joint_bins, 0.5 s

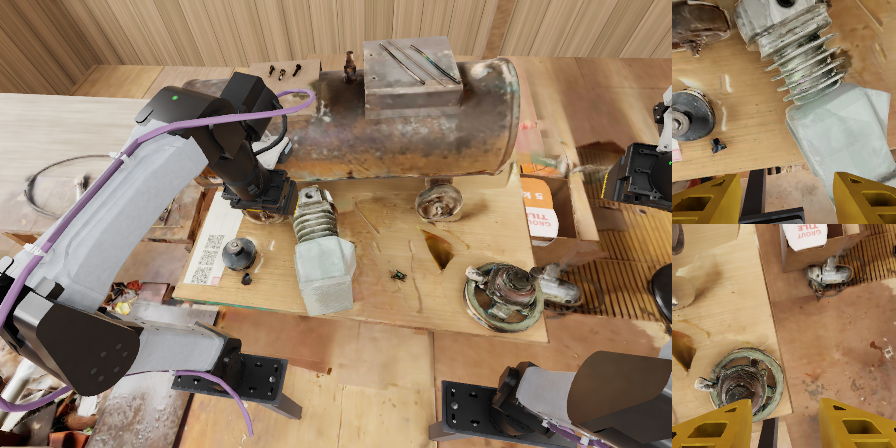R joints -24 77 96 -84 -5 -12, 254 -350 297, 43 -10 -90, -20 -98 1, 29. L joints -17 76 81 -80 2 -11, 244 172 222, 23 -10 -97, -11 -99 8, 42. Camera -90 -20 694, 54 14 -83, 14 -99 -7

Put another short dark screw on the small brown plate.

128 128 128 128 128 128 79 84 161 154 133 127 110 116
